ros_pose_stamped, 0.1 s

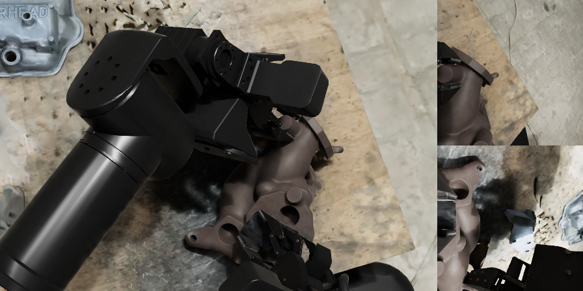R 207 33 86, 69 25 -68, 67 -59 46, 33. L 348 -7 91, -14 -66 -74, -93 34 -12, 23. Camera 151 180 851, 21 -13 -97, -3 -99 12
right_pose: {position: {x: 0.2066, y: 0.0327, z: 0.0862}, orientation: {x: 0.799, y: 0.449, z: 0.396, w: 0.065}}
right_gripper: {position: 0.0325}
left_pose: {position: {x: 0.3482, y: -0.0066, z: 0.0909}, orientation: {x: 0.519, y: -0.775, z: 0.251, w: 0.259}}
left_gripper: {position: 0.0226}

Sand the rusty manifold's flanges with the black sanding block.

right_pose: {position: {x: 0.2060, y: 0.0396, z: 0.0802}, orientation: {x: 0.799, y: 0.450, z: 0.394, w: 0.065}}
right_gripper: {position: 0.0000}
left_pose: {position: {x: 0.3481, y: -0.0065, z: 0.0908}, orientation: {x: 0.519, y: -0.775, z: 0.251, w: 0.259}}
left_gripper: {position: 0.0000}
